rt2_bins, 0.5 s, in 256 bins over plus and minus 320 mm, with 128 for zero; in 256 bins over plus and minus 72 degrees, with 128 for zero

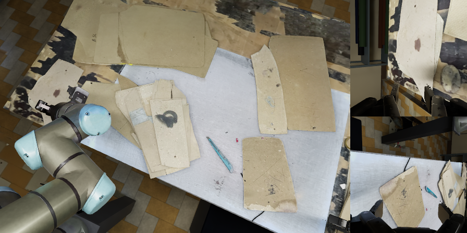R 386 -377 135, 3 74 -67, 3 67 74, 87. L 349 526 90, -5 78 -63, 4 -63 -78, 43. Camera 326 61 767, 25 11 -96, 40 -92 0

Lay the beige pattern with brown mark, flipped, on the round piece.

0 128 128 128 128 128 128 1 128 126 146 126 128 128 0
